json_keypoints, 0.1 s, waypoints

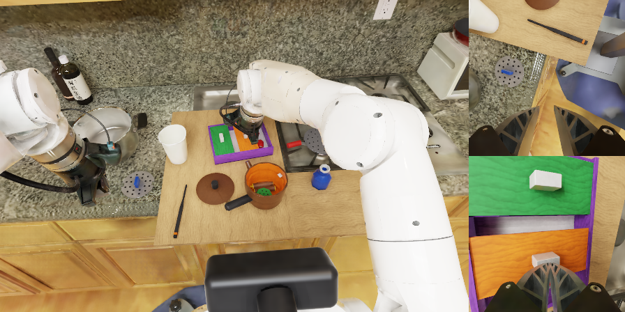R 639 -27 73, 41 9 -91, 90 14 42, 0. L 341 313 209, 18 -3 -98, -94 -29 -16, 17. Camera -21 27 722, 65 -1 -76, -4 -100 -3
{"right": {"points": [589.9, -36.8, 182.5, 629.8, -28.0, 69.2, 647.8, -25.2, 77.5]}, "left": {"points": [319.5, 316.3, 327.3, 323.1, 307.3, 206.3, 358.1, 318.3, 212.2]}}

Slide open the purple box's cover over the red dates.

{"right": {"points": [588.3, -22.7, 182.0, 627.0, -13.7, 68.3, 645.0, -11.0, 76.4]}, "left": {"points": [319.8, 316.7, 327.2, 322.3, 306.7, 206.2, 357.6, 318.1, 211.8]}}
